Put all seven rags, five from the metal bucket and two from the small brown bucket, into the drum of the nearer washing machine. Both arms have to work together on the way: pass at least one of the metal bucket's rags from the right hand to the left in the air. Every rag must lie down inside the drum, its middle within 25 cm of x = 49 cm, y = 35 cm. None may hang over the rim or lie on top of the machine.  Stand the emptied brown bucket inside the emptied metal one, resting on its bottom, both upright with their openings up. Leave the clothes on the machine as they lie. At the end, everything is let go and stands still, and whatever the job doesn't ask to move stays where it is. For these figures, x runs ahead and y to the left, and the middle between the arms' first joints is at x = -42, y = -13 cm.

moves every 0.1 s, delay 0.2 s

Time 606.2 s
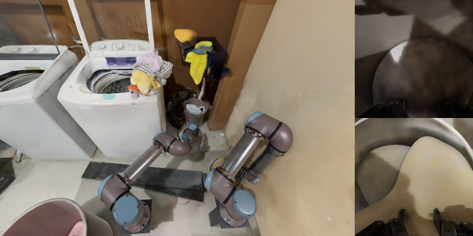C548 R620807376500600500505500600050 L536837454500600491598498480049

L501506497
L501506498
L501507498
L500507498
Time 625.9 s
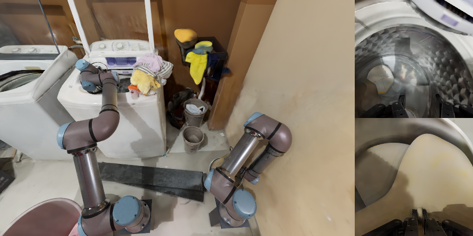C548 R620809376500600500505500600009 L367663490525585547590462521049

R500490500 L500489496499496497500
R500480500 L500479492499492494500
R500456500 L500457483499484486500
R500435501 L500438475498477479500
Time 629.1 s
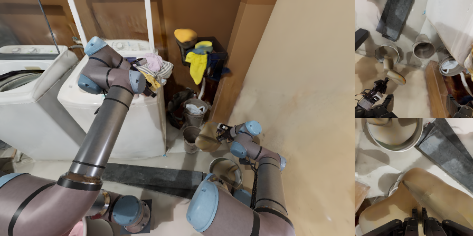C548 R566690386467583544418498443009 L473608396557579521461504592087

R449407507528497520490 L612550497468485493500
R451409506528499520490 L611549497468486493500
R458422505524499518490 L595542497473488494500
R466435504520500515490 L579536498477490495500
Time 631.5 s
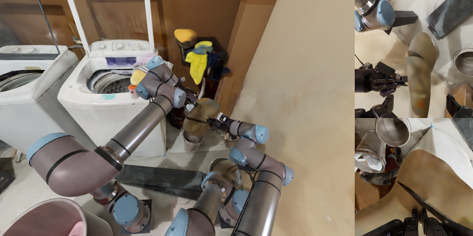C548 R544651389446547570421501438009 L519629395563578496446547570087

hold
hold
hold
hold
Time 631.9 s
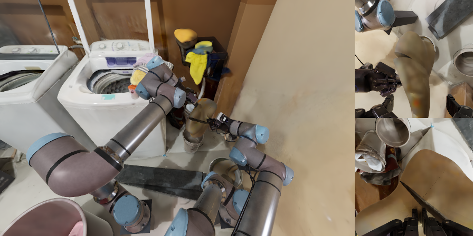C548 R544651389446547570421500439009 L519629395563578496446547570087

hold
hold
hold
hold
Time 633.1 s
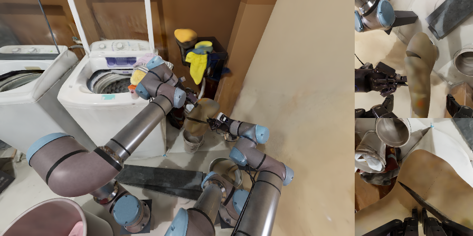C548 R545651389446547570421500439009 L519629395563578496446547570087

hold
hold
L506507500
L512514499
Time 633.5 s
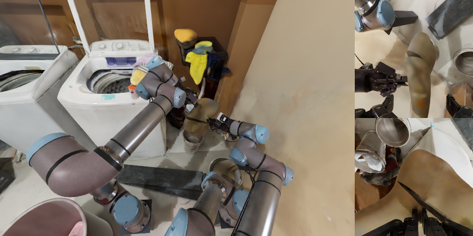C548 R545651389446547570421500439009 L519629395563578496446547570087

L523529499
L533542499
L534544499
L533542498
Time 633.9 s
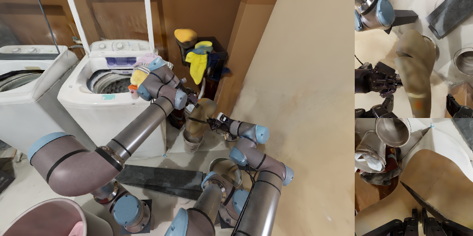C548 R544651389446547570421500439009 L522631394563578496446547570087

L528537498
L524532499
L521527499
L518525499
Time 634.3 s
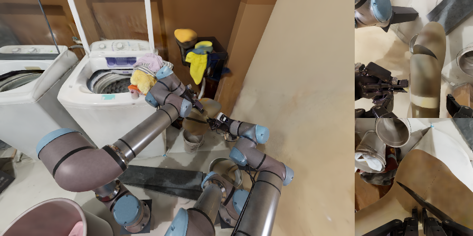C548 R544651389446547570421500439009 L530642394563578496446547570087

L513518499
L509513500
L505508500500500500460
L503505500500500500460
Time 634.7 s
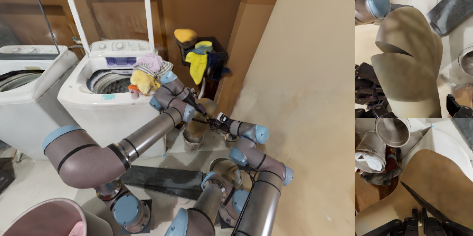C548 R544651389446547570421500439009 L534647394563578496446547570087

L501503500500500500460
L500503500
L500502500499500500460
L500501500499500500460
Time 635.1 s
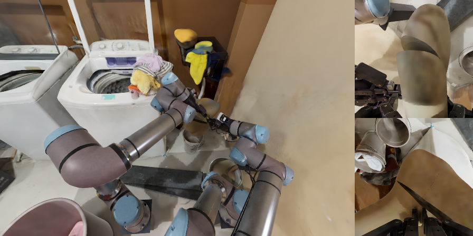C548 R544651389446547570421500439009 L535648394563578497446547570066

L500501500499500500460
L500500500500500500460
L500499500500500500461
L500499500500500500461
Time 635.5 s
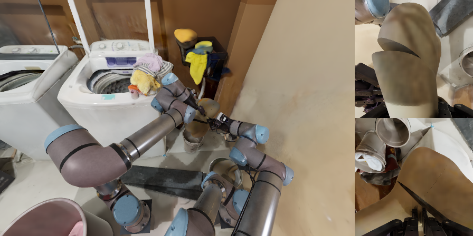C548 R545651389446547570421500439009 L535648394563578496446547570038

L500499500500500500461
hold
hold
hold
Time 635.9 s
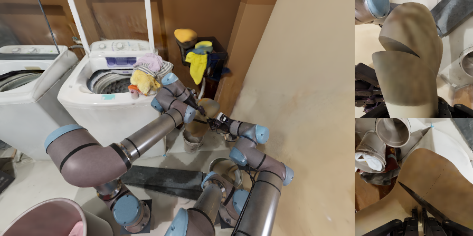C548 R545651389446547570421500439009 L535648394563578496446547570038

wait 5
R500500500500500500520
R500500500500500500520
R500500500500500500520
R500500500500500500520
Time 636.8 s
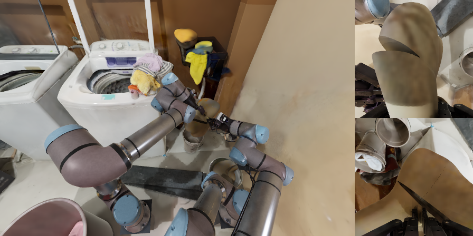C548 R544651389446547570421500439009 L535648394563578496446547570038

R500500500500500500517
hold
hold
hold
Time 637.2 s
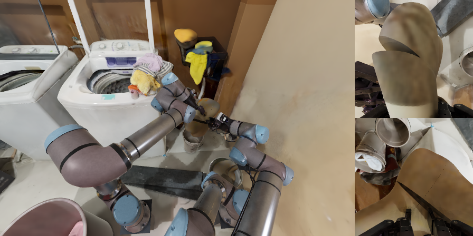C548 R544651389446547570421500439029 L535648394563578496446547570038

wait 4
R503498496
R506495492
R516495486498501499500
R524496482496501498500
R534511486490503494500 L492493497502500500490
R541525492485504490500 L483486494504501500490
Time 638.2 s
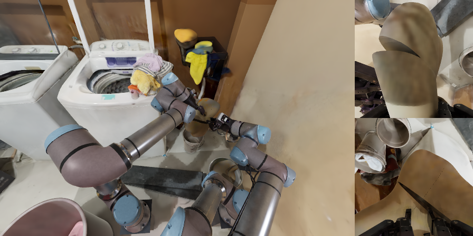C548 R547651387446548569421500439029 L535648394563578496446547570038

R546540499481505487500 L464470488509502500490
R549550504478506485500 L448457484513503500490
R550556508477507484500 L433444479517504500490
R550558509476507484500 L423436476520504499490
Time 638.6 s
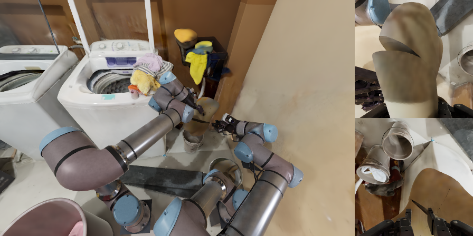C548 R555655385452558565419499441029 L531644393563578498447545572038

R549560510476507484500 L417431474522504499490
R548562509477507484500 L414428472523504499490
R546564508478507485500 L412427472523504500490
R543566506479506486500 L411427472523504500490
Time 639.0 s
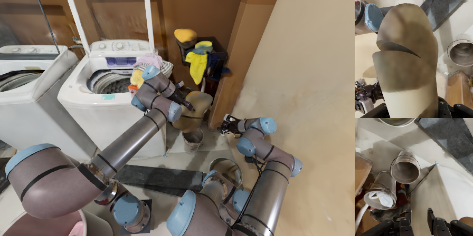C548 R567669387464576554416499446029 L514629388564576508450534580038

R540568504481506488520 L409427475523504500490
R536570501482505489520 L407428477523503501490
R532572498484505490520 L405430481523502501490
R529573496486504491520 L403433485523501502490
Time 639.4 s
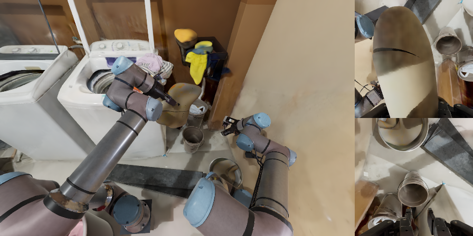C548 R578685389476588541413499451029 L493612382565573521453518586038

R525575494488503493511 L400437491522499502490
R521576492490503494500 L398440496522498503490
R519576490491502495500 L395444502521496504490
R517576489492502496500 L393447506521495504490
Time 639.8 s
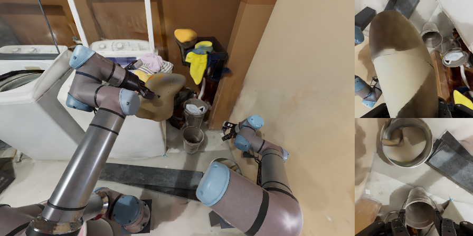C548 R585702388484594531411500454049 L469595379565568534453501588038

R515576488492502496500 L391453513520493505490
R515576487492502497500 L390457518519492505490
R515577487492502497500 L389461523519490505490
R515577487493502497500 L388465527518489506490
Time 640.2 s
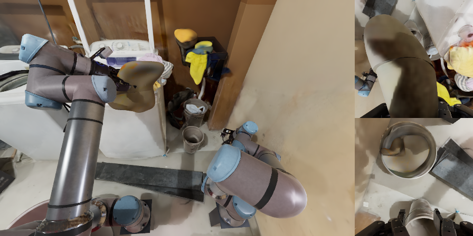C548 R590722386489597524410500455049 L441581381561562550450482584038

R515577486493502497500 L387469532518489506490
R515576486493502496500 L387471536518489507490
R514576486493501496500 L389476545517489508490
R514576486493501496500 L392481552516490509490
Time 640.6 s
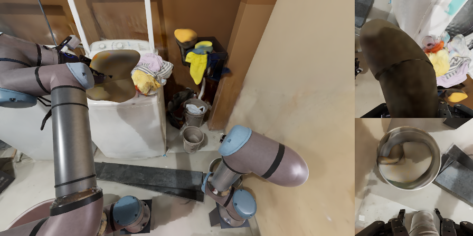C548 R594738383491598519410500457049 L418573388554557562444469577038

R514576487493501497500 L400490564515492511490
R514576487493502497500 L407497574513494513490
R515576487493502497500 L420507586511497515490
R515576486493502497500 L430515594509499517490
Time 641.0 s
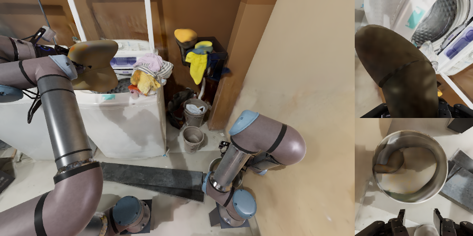C548 R597756380494599513409500458050 L392568400544551574441455567038

R515575487493502497500 L445525602507502518490
R515575487493502497500 L457531607505504519490
R513569488493502497500 L468537610503505520490
R512563489494501497500 L474540612501506520490
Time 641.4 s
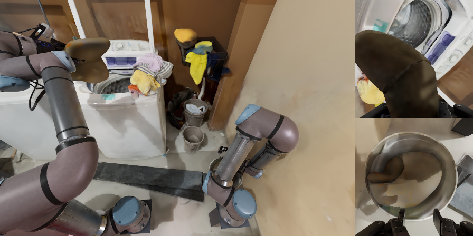C548 R601777377497600507409500459050 L374571425536550579448440561038

R510551491495501497500 L479546611500507520490
R508540493496501498500 L482550610499508521490
R505527495497501499500 L486561601498510521490
R503517497 L488569592496512521490
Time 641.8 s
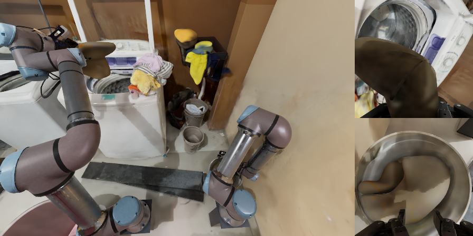C548 R604791375500600502408500460050 L368580451532554578463432563038

R501509498 L492579576495514520490
R500505498 L494586563493516519490
R500502499 L497593547491517518490
L499597536490518517490
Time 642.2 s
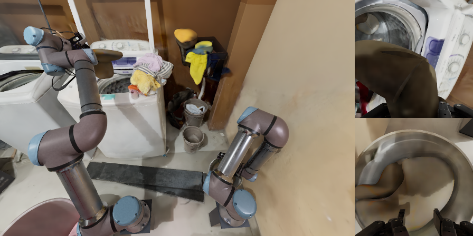C548 R605795374500600500408500461050 L366594470529560574479429567038

L501600527489519516490
L502601521489519516490
L502603518489520516490
L503604517488520516490
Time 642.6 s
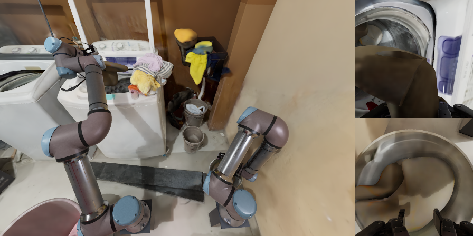C548 R605795374500600500408500461050 L366619481530571564502433574038

L503604516488520515490
L503603515488519515490
L502591513490517513490
L502578510491514511490
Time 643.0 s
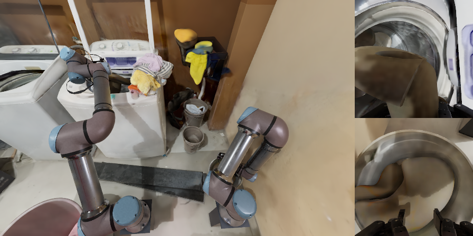C548 R605795374500600500408500461050 L366639484529579554521440577038

L501555507494510508490
L501536504496506505490
L500522502497503503490
L500513501
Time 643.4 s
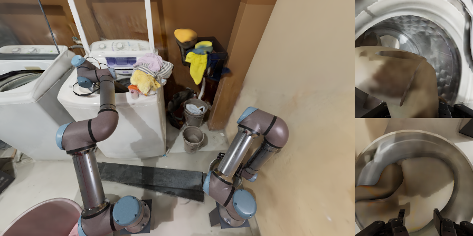C548 R605795374500600500408500461050 L367659487527586544537448578038

L500509501
L500506501
L500504501
L500502500
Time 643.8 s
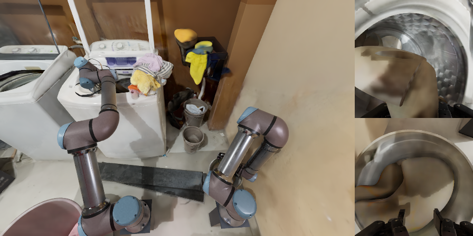C548 R605795374500600500408500461050 L367661487527587542538450578038

hold
hold
hold
hold
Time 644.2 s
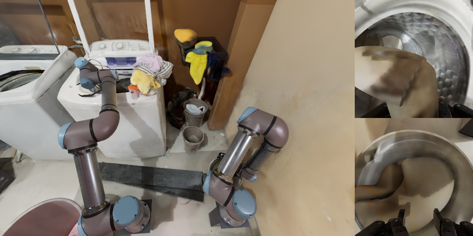C548 R605795374500600500408500461050 L367662487526587542538451578038

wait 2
L500498500
L500498500
L500497500
L500498500
hold
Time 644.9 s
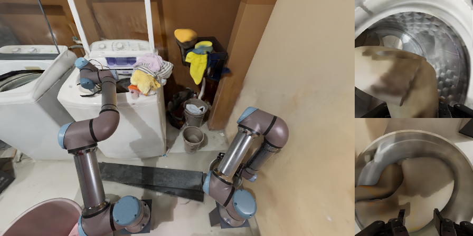C548 R605795374500600500408500461050 L367662487526587542538451578038

hold
hold
R502509500 L500500500500500500535
R503517501500501500500 L500500500500500500535
R505534501500502500500 L500500500500500500535
